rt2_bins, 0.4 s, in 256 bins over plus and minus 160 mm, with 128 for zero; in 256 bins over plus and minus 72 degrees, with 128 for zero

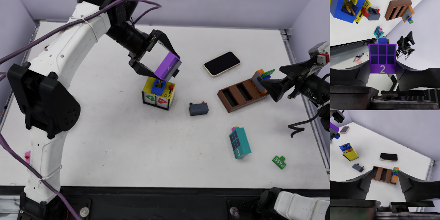R 373 -340 187, 79 57 -20, 59 -81 3, 83. L 363 -12 228, -20 -77 -61, 63 -58 52, 72. Camera -2 8 698, 44 -3 -90, 0 -100 3

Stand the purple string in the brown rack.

0 114 171 158 119 137 157 0 124 115 122 120 80 97 173
